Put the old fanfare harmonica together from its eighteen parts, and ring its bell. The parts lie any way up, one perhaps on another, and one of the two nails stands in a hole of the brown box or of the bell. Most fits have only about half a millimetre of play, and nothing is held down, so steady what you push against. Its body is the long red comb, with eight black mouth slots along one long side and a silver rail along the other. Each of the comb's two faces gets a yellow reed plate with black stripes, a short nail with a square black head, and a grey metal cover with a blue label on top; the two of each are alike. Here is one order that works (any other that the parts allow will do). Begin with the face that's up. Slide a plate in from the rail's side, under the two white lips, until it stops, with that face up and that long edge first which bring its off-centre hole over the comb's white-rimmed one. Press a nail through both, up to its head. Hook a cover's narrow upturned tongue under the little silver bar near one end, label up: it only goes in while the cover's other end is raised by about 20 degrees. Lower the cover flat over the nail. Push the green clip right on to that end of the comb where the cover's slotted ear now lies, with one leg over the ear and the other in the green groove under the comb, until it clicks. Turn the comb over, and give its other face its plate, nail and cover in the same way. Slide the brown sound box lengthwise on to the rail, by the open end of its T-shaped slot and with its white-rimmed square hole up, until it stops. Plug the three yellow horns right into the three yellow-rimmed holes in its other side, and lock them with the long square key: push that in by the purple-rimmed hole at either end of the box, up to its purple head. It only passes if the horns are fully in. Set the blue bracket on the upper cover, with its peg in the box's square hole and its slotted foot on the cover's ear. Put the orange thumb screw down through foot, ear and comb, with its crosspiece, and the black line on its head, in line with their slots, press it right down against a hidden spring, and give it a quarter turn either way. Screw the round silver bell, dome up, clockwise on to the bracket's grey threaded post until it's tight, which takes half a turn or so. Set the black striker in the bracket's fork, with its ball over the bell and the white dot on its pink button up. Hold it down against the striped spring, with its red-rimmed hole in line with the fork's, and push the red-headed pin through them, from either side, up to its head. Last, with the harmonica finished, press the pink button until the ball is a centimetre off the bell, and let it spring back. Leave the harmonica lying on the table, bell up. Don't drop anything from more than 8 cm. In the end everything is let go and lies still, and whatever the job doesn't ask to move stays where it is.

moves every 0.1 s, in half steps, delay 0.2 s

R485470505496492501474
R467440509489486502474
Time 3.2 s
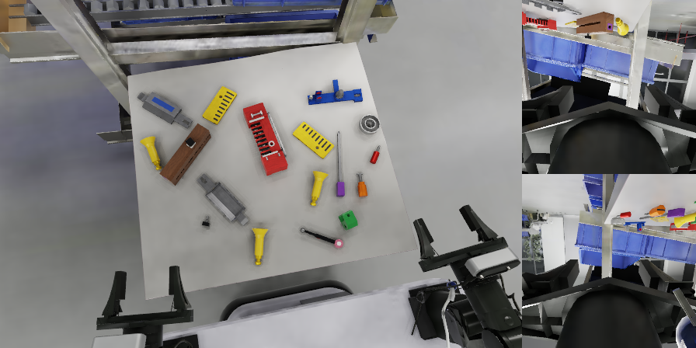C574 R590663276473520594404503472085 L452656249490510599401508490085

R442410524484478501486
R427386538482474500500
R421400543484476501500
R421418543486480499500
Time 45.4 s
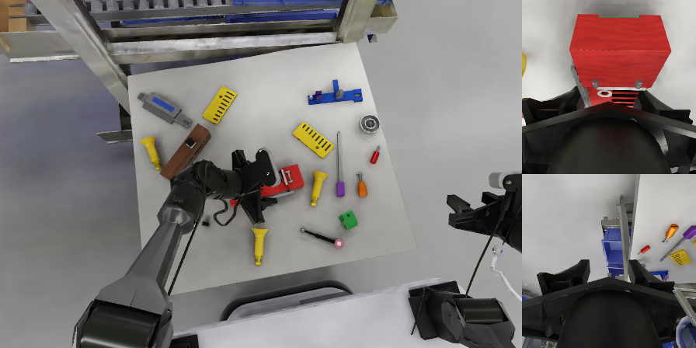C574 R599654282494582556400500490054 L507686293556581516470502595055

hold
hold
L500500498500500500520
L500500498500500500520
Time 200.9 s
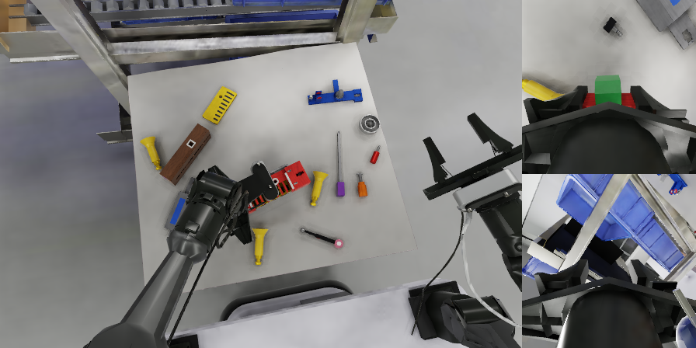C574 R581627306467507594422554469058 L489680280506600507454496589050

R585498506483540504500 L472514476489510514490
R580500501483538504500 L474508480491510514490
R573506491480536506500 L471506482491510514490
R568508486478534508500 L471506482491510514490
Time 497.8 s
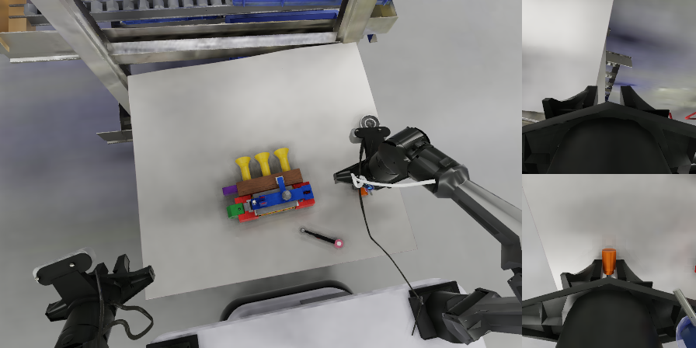C574 R559685296498600499400498492017 L440653253483581556406504465029

R456464486499522524490 L567492561522522484500
R452466488499524524490 L571490560522520482500
R452468488497524524490 L575486559525520481500
R452468488497526526490 L576482557525520481500
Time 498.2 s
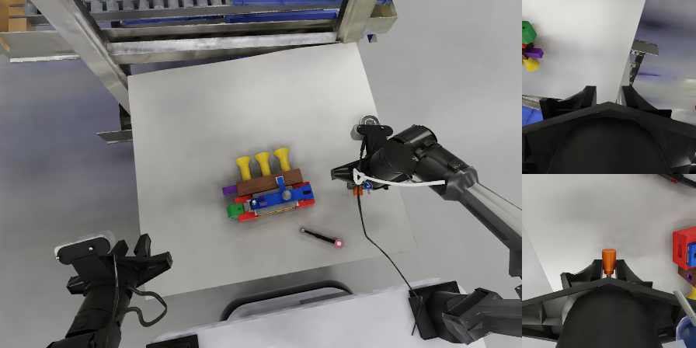C574 R554681294489599498401489502017 L450652262495575566403513478030

R451470490497526526490 L579480554525518479500
R451470490497526526490 L581478550525516479500
R453470488497526526490 L584476549525516477500
R465474491498520520490 L558480533518510481500
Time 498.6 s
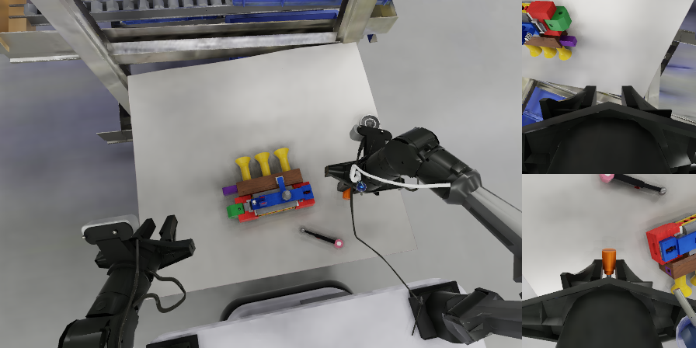C574 R548679291479598496403479515017 L462651271510568573403524491030

R465474492497520522490 L559478529519508479500
R463472492495522522490 L567476529521508478500
R457470491493524525490 L581472534524510474500
R464472494495520522490 L558474525519506479500
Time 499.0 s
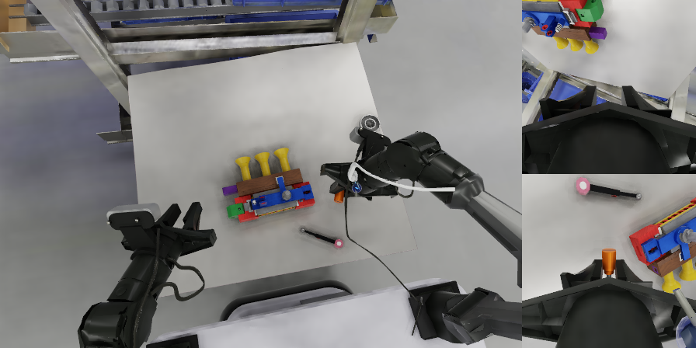C574 R543677289471595496407472525017 L473649277522561576406534500030

R464472494495520522490 L559472523519504479500
R463470492495522522490 L567472520519504477500
R457466491493524525490 L581472521520504472500
R464468494493520521490 L558474516517500477500
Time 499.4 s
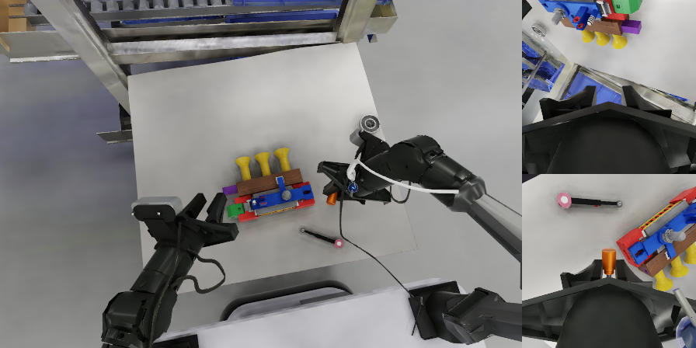C574 R539676288463593495412467535017 L484648281531552579410542508030

R464468496493520521490 L559476511518496475500
R464466494493522521490 L566478506518496475500
R460464494491526525490 L581480505516494471500
R466468497493522521490 L554478505513492476500
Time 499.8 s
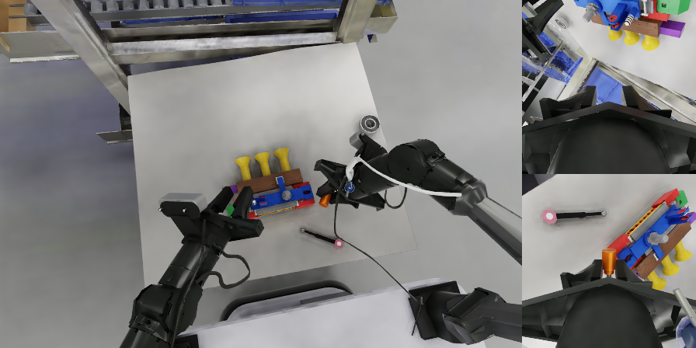C574 R535674286456590494418463544017 L496647283539543581416553512030

R466466497491522521490 L548490496512486482500
R464464496491524523490 L550500484512484484500
R460460496489526524490 L560512476512482484500
R456456495486530528490 L544520466510478490500
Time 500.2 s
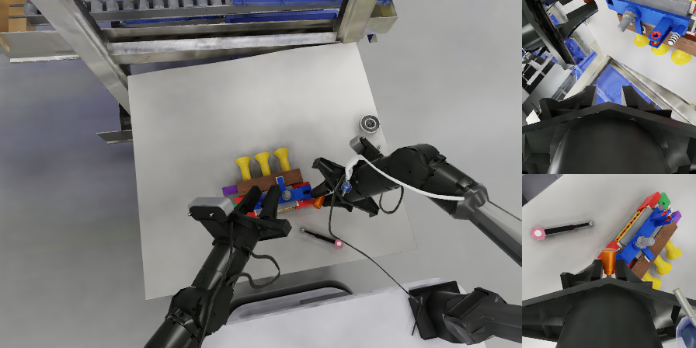C574 R532672285450586495426460554017 L508649283539536584422562510030

R456454495484532529490 L528518463511478496500
R464458496486528526490 L513508468511482498500
R464454498484530527490 L500494482510490500500
R462452498482532529490 L496482491510496500500
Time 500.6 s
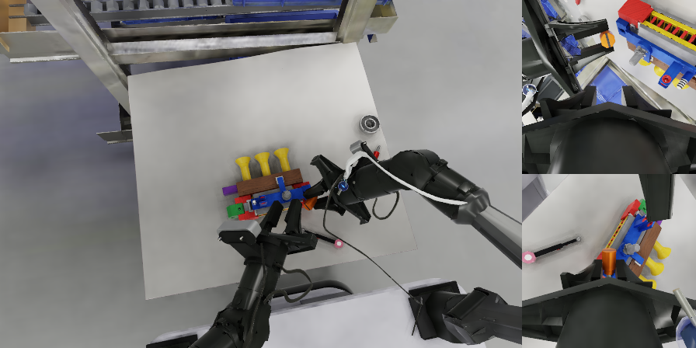C574 R527670283441581495438459567018 L516656278530534589423564501030

R467456499484526525490 L497478495510500500500
R467456501485526523490 L499478496508502500500
R471458502485526521490 L499478496508504500500
R471456502485526523490 L499476496508504500500
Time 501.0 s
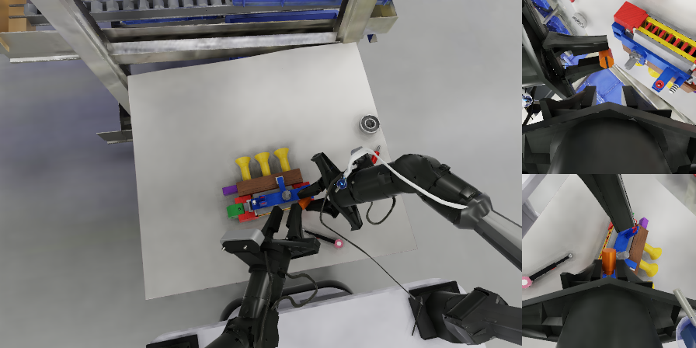C574 R523667283434575497450460577018 L515657277527534590423564499030

R475460501490520520490 L501478496508504500500
R477460501490520520490 L500480498508504500500
R477460503488520520490 L500486498506502501500
R475458503485522521490 L500492498
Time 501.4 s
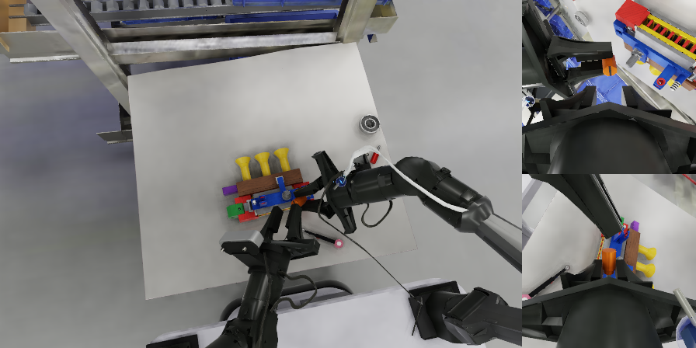C574 R521665282430571499460463584018 L515655277528531591423564502030

R477458503485522521490 L500498500
R481462502490516518490
R485466503495510513490
R487468503497508512490
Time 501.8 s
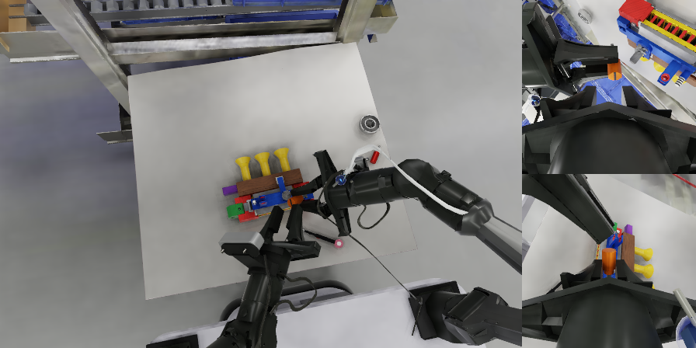C574 R519663282426568500470467589018 L515654277528530591423563503030

R489468504497506512490
R489468504500506510490
R489468502500504510490
R491474502500504510490
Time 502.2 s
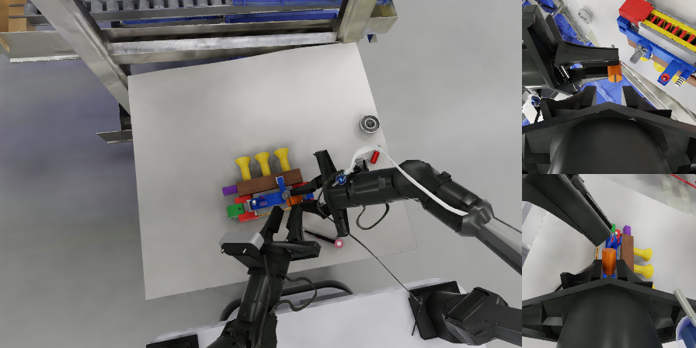C574 R519663282426567501471467590018 L515654277528530591423563503030

R493480503501502506490
R495488503
R497494503
hold
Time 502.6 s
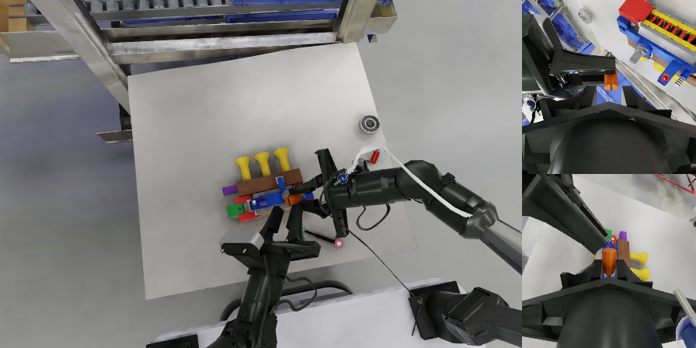C574 R518660282423564502474467591018 L515654277528530591423563503030

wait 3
L502502509
L503504515498500498500
L504506519
L508504520
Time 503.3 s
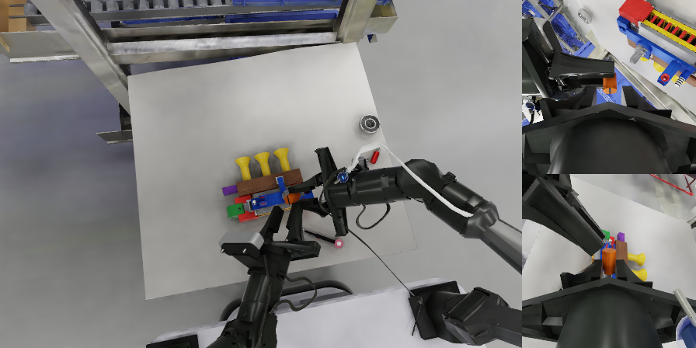C574 R518659283423564502474466590018 L515654278527530591423564502030

L512502519
L513500517
L511500515
L509498514502502500500
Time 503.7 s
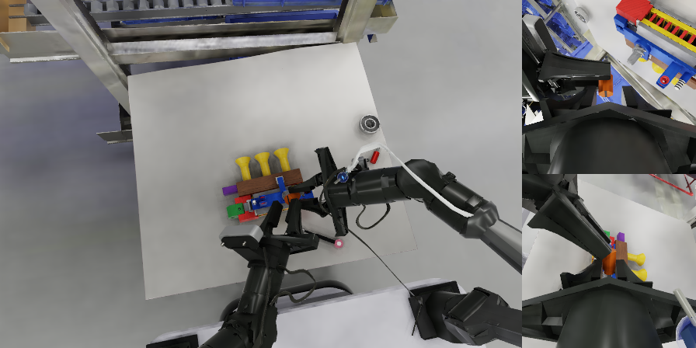C574 R518659283423564502474466590018 L515655280528531591423564502030

L508496510
L507496508
L505494505
L503494505
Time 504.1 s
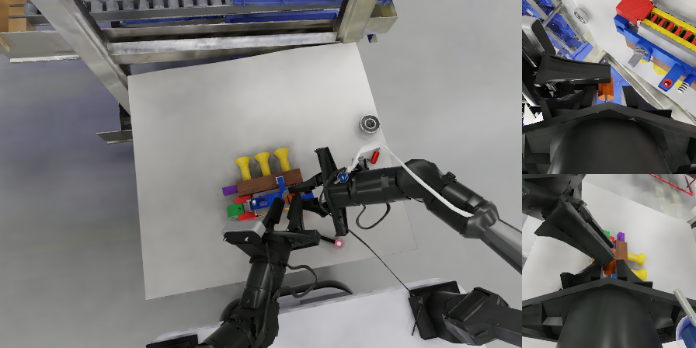C574 R518659283423564502474466590018 L516656281528531591423563502030

L503494505
L503492505
L503494503
L504498501
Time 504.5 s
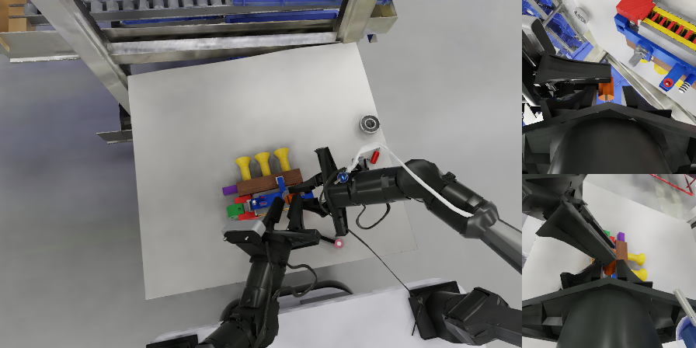C574 R518659283423564502474466590018 L516656282528530591423563503030

hold
L500500500500500500470
L500500500500500500470
L500500500500500500483
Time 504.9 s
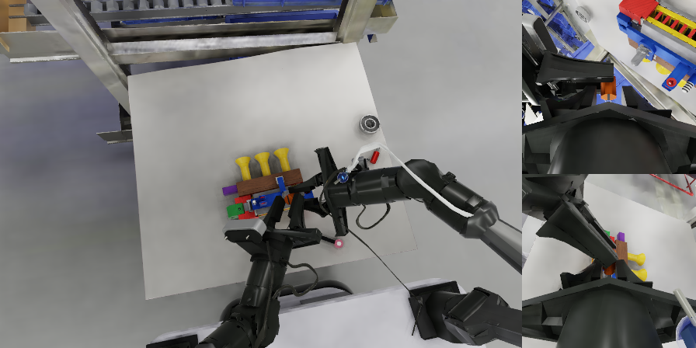C574 R518659283423564502474466590018 L516655282528530591423564503017

L500500500500500500484
L500500500500500500484
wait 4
R500500498498500500514
R500500498498500500509
R500500498498500500507
hold
